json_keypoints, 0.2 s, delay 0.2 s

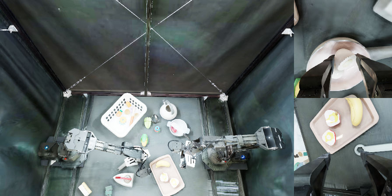R -72 -211 152, -30 34 -89, 92 -15 -36, 51. L -39 54 30, 3 9 -100, -43 90 7, 35. Camera -219 15 1247, 45 -2 -89, 1 -100 3
{"right": {"points": [-35.5, -251.0, 259.0, -104.1, -205.4, 164.8, -39.0, -215.8, 139.0]}, "left": {"points": [-42.2, 43.8, 149.5, -50.7, 78.9, 31.8, -27.3, 29.2, 28.2]}}

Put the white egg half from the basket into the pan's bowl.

{"right": {"points": [-35.5, -250.9, 258.9, -104.4, -205.4, 164.8, -38.6, -215.9, 138.7]}, "left": {"points": [-40.1, 45.2, 149.3, -47.2, 77.3, 31.5, -26.4, 34.1, 28.2]}}
